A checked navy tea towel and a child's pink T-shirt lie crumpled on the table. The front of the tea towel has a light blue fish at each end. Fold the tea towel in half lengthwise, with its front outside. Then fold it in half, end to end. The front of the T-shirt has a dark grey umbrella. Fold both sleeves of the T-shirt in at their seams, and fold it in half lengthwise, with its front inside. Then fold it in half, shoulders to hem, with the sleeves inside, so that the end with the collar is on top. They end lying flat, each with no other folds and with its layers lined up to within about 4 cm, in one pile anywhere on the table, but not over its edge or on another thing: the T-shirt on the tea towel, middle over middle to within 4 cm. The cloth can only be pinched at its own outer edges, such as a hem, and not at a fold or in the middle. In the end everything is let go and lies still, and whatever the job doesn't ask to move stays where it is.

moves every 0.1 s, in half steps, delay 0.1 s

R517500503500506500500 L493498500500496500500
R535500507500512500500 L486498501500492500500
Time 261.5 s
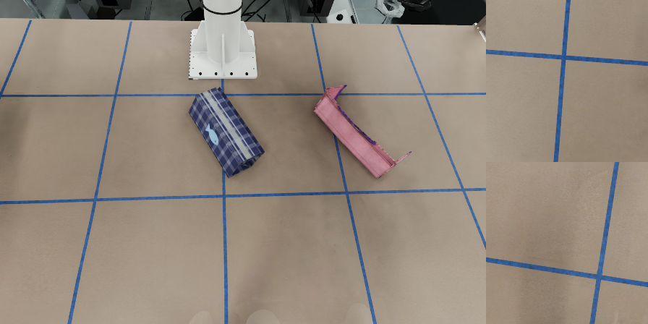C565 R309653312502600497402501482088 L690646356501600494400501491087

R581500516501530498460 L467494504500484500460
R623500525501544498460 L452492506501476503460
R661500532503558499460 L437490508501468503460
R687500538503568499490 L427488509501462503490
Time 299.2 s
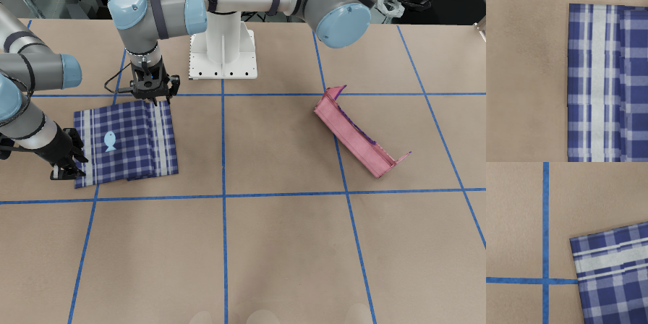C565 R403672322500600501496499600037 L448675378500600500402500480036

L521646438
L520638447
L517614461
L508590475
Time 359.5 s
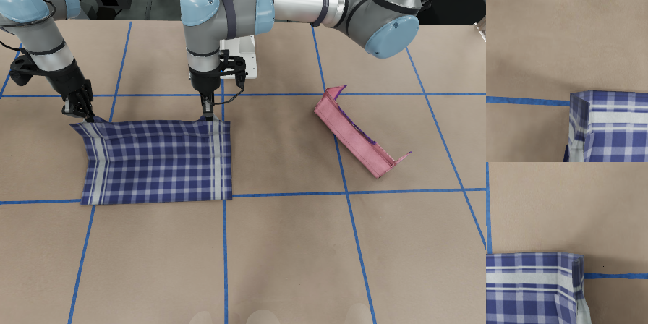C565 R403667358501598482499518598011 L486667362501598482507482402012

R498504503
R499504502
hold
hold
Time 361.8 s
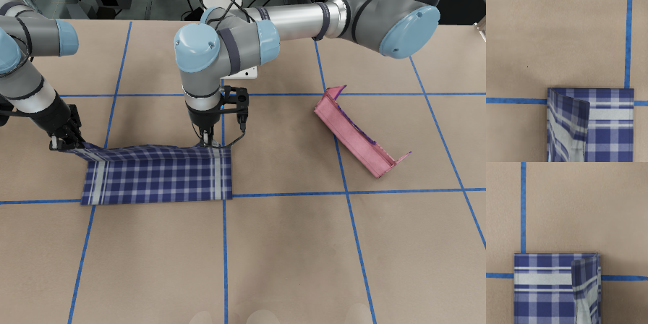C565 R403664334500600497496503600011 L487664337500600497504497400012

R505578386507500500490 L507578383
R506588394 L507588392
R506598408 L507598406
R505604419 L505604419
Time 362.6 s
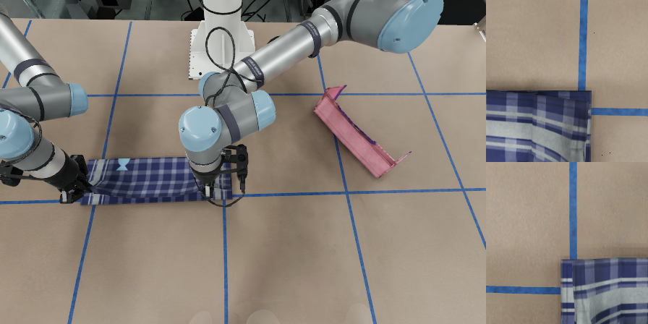C565 R404686311500600501496499600011 L487686315500600500504500400012

R505592480 L501590479
R506574487 L500574488
R504548493498498499519 L500548493500500500518
R505528496498498499519 L500528496500500500518
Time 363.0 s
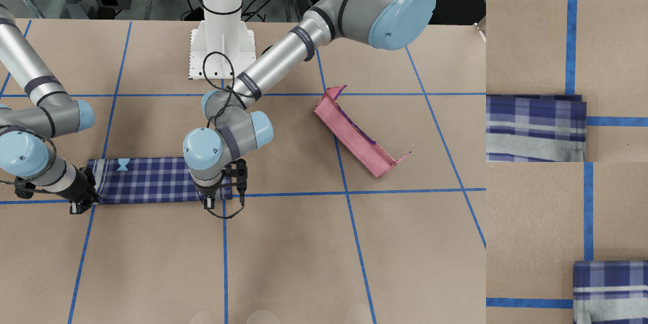C565 R404697308500600501496499600011 L488697312500600500504500400012

R504516498498498499519 L499514497500500500518
R505508499500500500519 L498506499500500500518
R505504499500500500511 L498502499500500500516
R504500500
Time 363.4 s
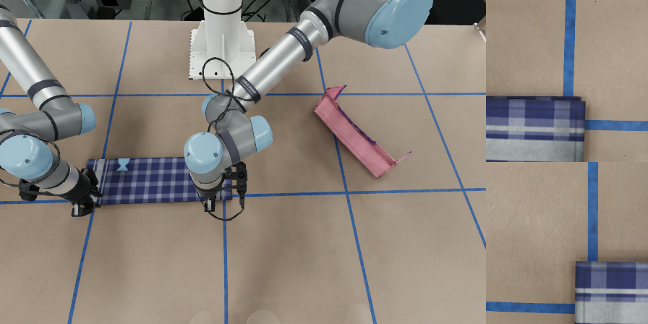C565 R404700308500600500496500600030 L488700311500600500504500400029

hold
hold
hold
hold
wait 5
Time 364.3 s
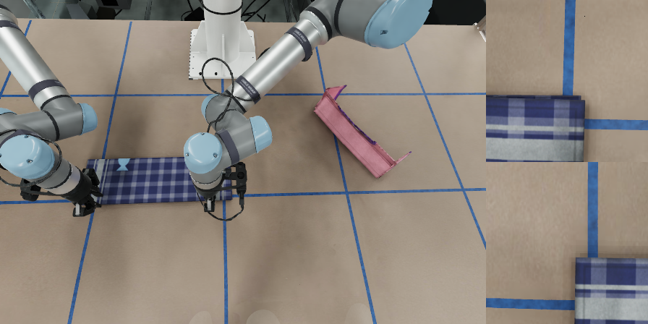C565 R405700308500600500496500600030 L487700311500600500504500400030

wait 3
R497484501 L502484501
R497466501500498500500 L502466501
R491434515500478500500 L513428506500498500500
R482408529500460500500 L524394510500494500500
R469402556500424500507 L560376524500486500500
R457402579500396500507 L587368541500478500500
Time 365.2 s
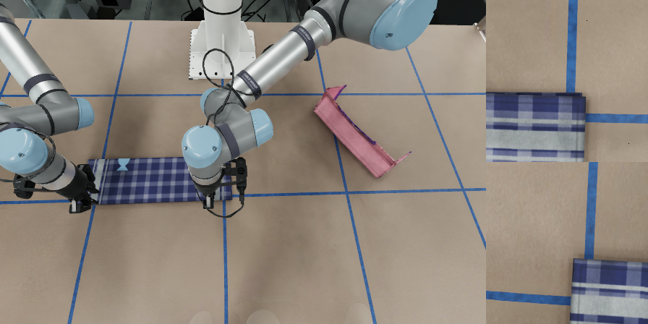C565 R404694309500600501489499599030 L488693312500600500505500400030

R447406599498372499507 L621372559500468500500
R442412612498358499507 L643376572500462500500
R440414618498350499500 L659382582500458500500
R438416622500346500500 L667384587500454500500
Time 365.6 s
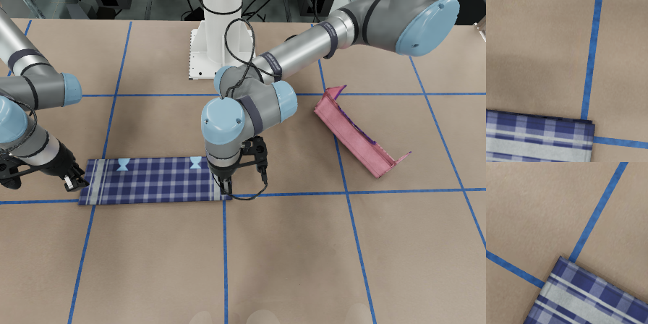C565 R398683320500600500443500582037 L500677318500600500516500401030

R439418620500348500500 L671388589500454500500
R439420617500350500500 L672390590500452500500
R450434598500374500500 L672404594500444500500
R459446580500398500500 L674418598500438500500
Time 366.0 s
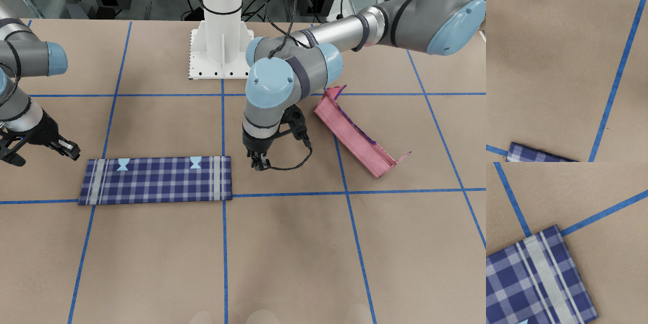C565 R390673335500600500405500533037 L520664329500600500534500406030

R472462553500432500500 L676442606500426500470
R483476532500458500500 L681462611500416500470
R492486516500478500500 L682478617500408500470
R498492508500488500500 L683488619500402500490
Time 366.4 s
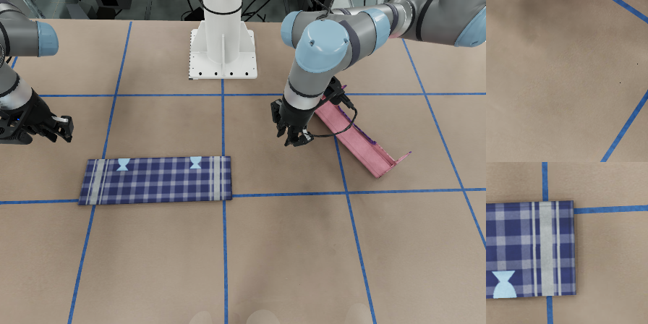C565 R386668342500600500400500499037 L540656341500600500559500420025

R498496503 L682494621500398500479
L682496621500398500494
L682496621500398500500
L682496621500398500500
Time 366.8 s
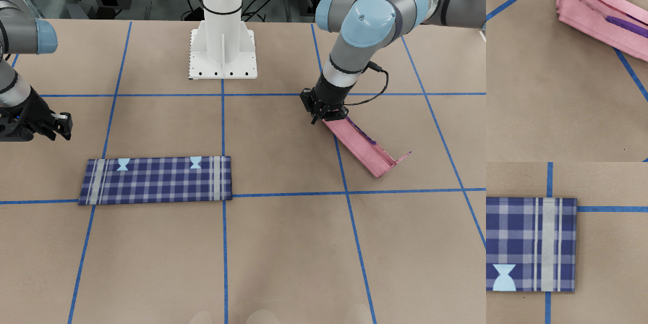C565 R386667343500600500400500495037 L562656355500600500587500450000

L681496623500398500500
L681496623500396500500
L675496620500400500500
L670496617500402500500
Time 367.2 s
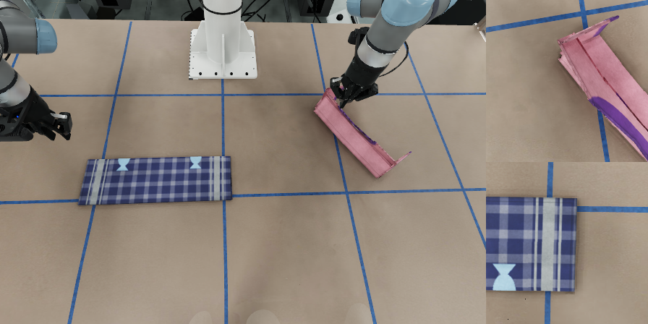C565 R386667343500600500400500495037 L584656370500600500600500490000

L642496597500418500500
L616496579500434500500
L577496551500456500500
L547496531500472500500
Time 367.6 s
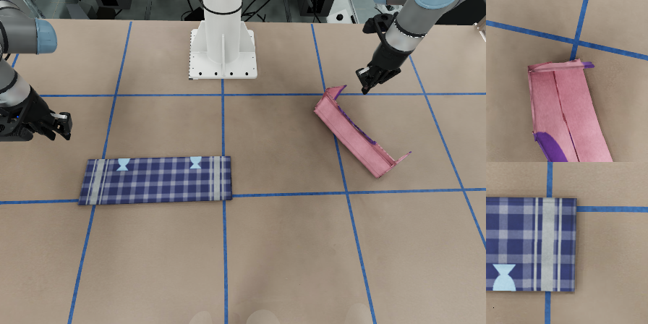C565 R386667343500600500400500495037 L602655382500600500597500526000

L526498515500484500500
L512498507500492500500
L507498504
L503500502
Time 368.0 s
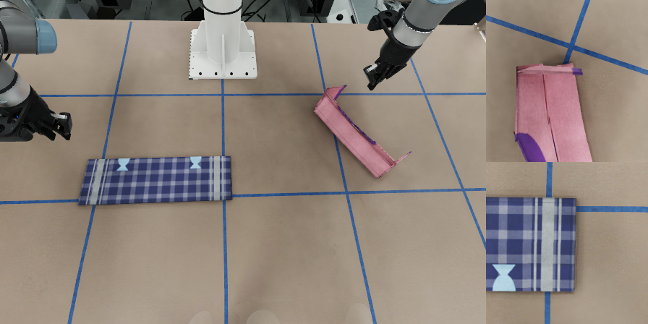C565 R386667343500600500400500496037 L606655385500600500594500534000

hold
hold
hold
hold
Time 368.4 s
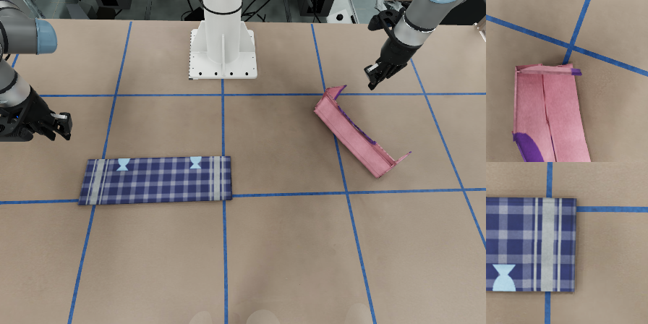C565 R386667343500600500400500495037 L606655385500600500594500535000

hold
R503514490
R504528481
R508564456500502500500
R510596433
R512628414
R513648401498504499500
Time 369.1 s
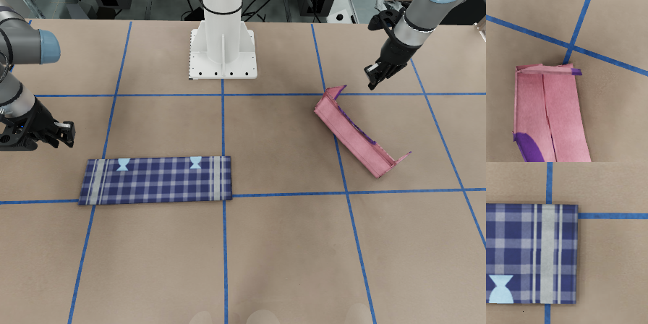C565 R387674338500600500400500496037 L606655385500600500594500534000

R512648407
R512642418
R509620442
R506602464
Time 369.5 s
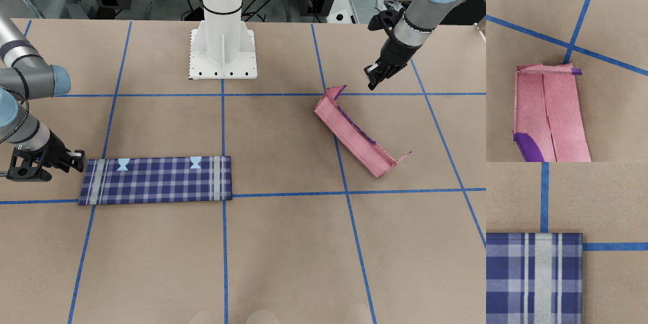C565 R388691327500600500400500497037 L606655385500600500594500534000

R502576480
R501556491
R502536497500500500463
R501522498500500500463
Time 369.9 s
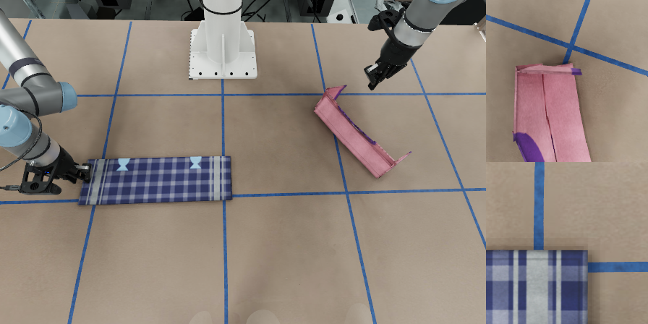C565 R389701324501600499400501497037 L606655385500600500594500534000

R502512501500500500463
R502506501
R502504501500500500477
R499502502502500501488
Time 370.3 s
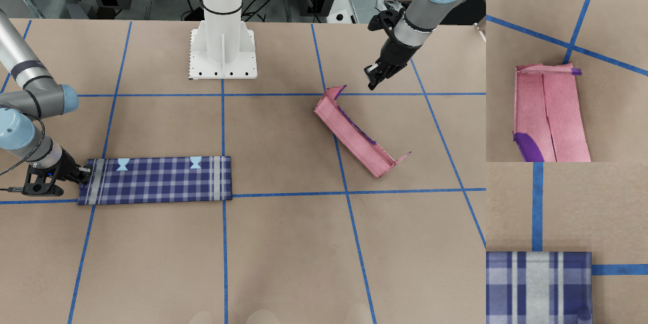C565 R389703323501600499400501497012 L606655385500600500594500534000

R499502502502500501488
R499502502502500501488
hold
hold
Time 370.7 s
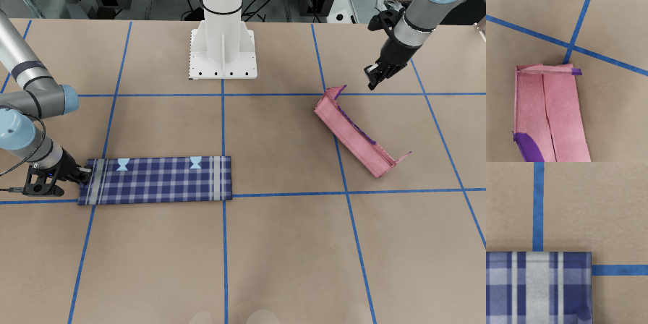C565 R389703323500600500400500497012 L606655385500600500594500534000

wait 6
R502482501
R504464500
R513416501
R522372499
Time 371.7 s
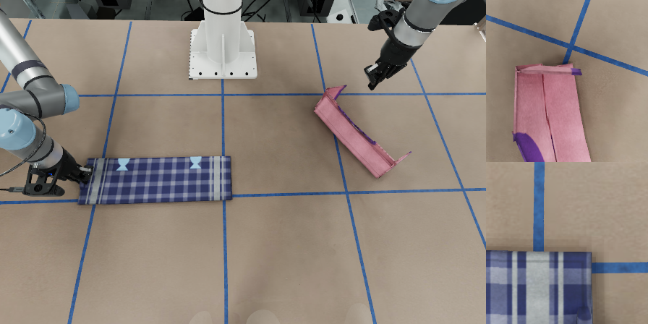C565 R389702324500600500400500497012 L606655385500600500594500534000

R538336499498500503490
R551312500499500506490
R573304502498500511490
R591300504497500512490
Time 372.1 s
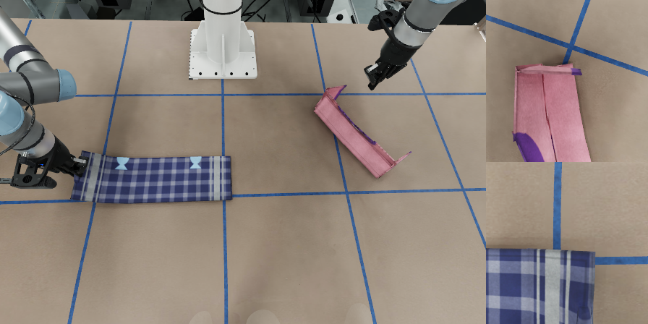C565 R393685324499600500400499497012 L606655385500600500594500534000

R610310503499498518490
R626318504498498522490
R644336505498498527490
R659350507499498529490
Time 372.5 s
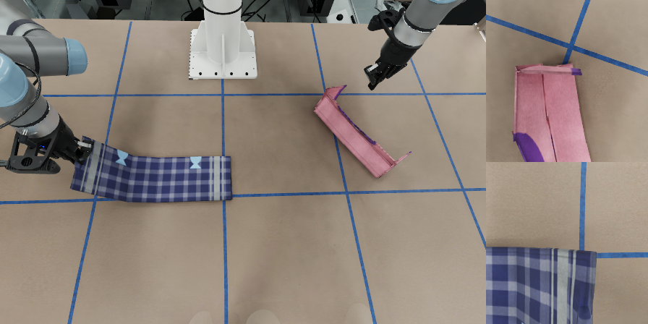C565 R406662324492600500400492497012 L606655385500600500594500534000

R674374509498498531490
R685392511498498534490
R685418511497500536490
R683438510497500536490
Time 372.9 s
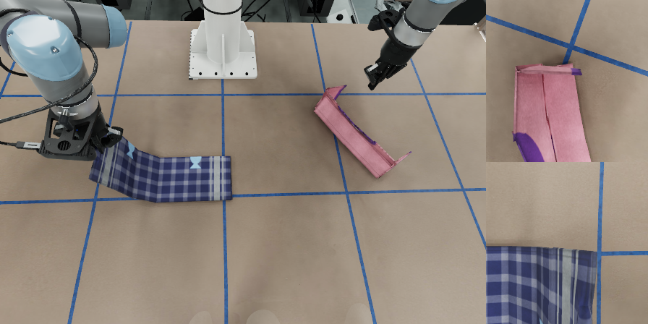C565 R426647325479598499402479496012 L606655385500600500594500534000

R677460509498500534490
R673478508497500533490
R665500509498498531490
R661516508498498531490
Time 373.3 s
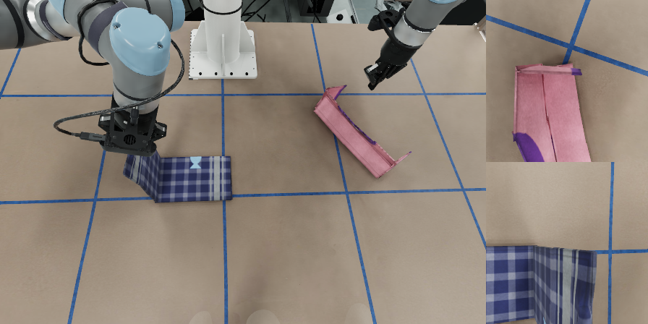C565 R447642326465594499406465496012 L606655385500600500594500534000

R656534508499498529490
R654548509498498527490
R647564507499500521490
R641578506498500515490
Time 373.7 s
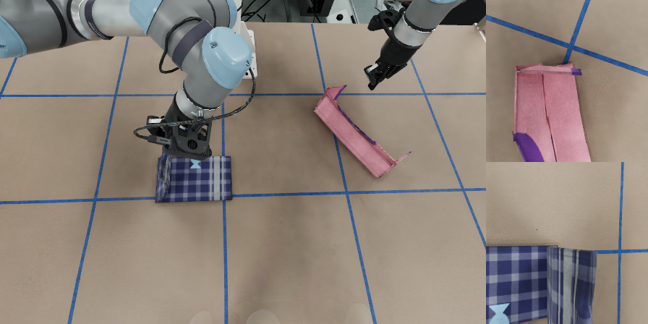C565 R466645327453588498412453496012 L606655385500600500594500534000

R637594505499500509490
R632606505
R628624505
R625640505
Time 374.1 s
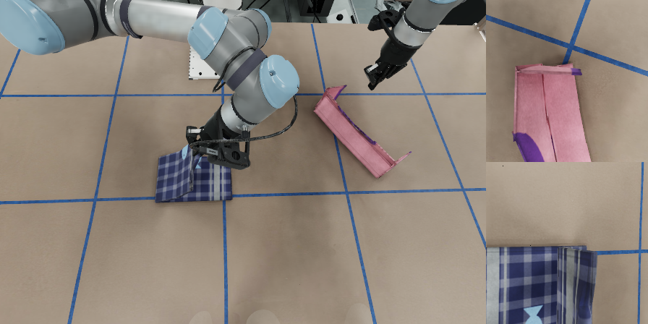C565 R482656327449586498414449496012 L606655385500600500594500534000

R616652505
R607658504
R588654504
R575648503
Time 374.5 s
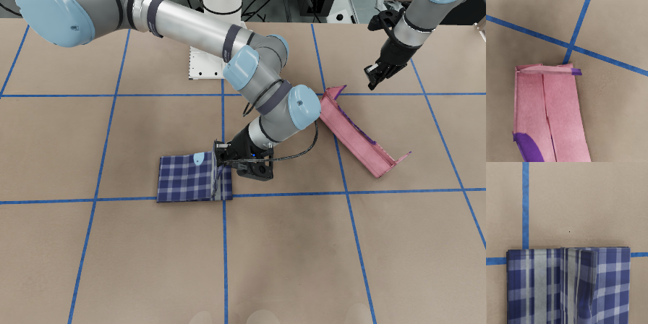C565 R496674328448586498415448496012 L606655385500600500594500534000

R555620503
R541596501
R525564501500498500518
R516536500500498500518
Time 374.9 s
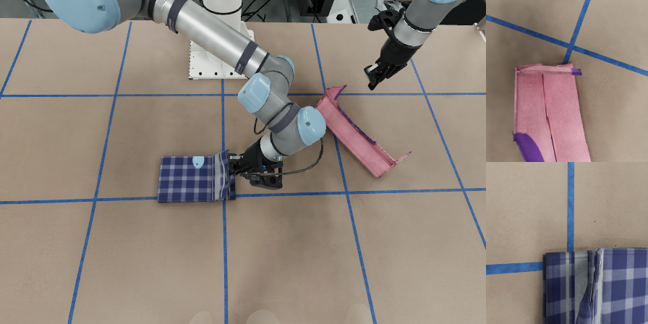C565 R504690328448586498415448496012 L606655385500600500594500534000

R512518500501498498518
R506510501501498498518
R504504500499500497512
R505500499
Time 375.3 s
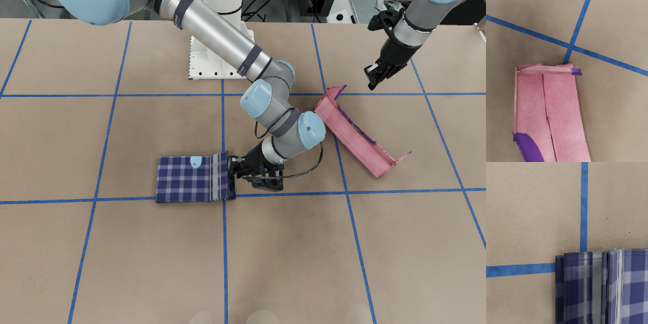C565 R505693329448585498415448495030 L606655385500600500594500534000

R504498498
hold
R496502500
R496502500
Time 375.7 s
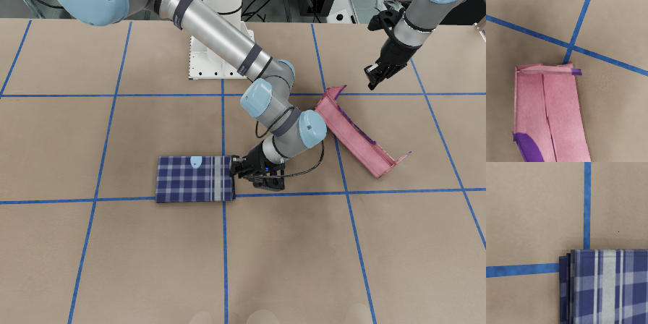C565 R506693328449586498414449496029 L606655385500600500594500534000

R496502500
hold
hold
hold
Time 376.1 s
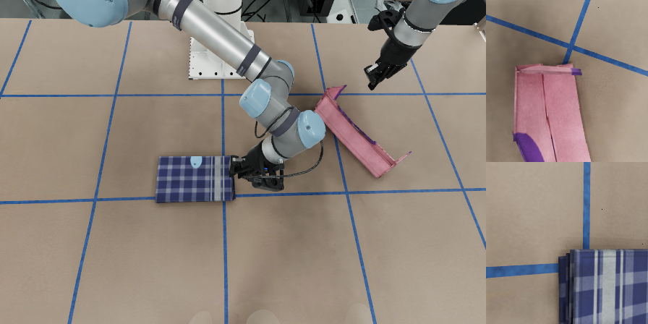C565 R506693328449586498414449496029 L606655385500600500594500534000

hold
hold
hold
R503498499
R504496498
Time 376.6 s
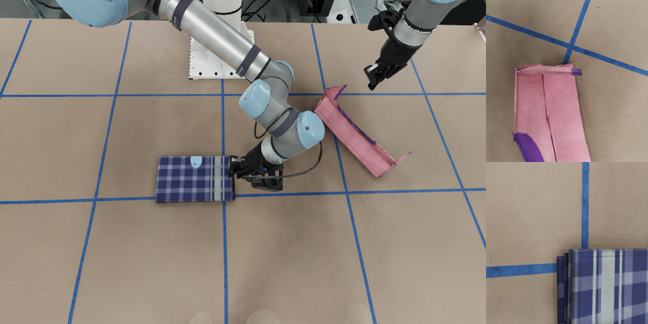C565 R505694329449586498414449496029 L606655385500600500594500534000

R505496499
R505496499
R504496498
hold
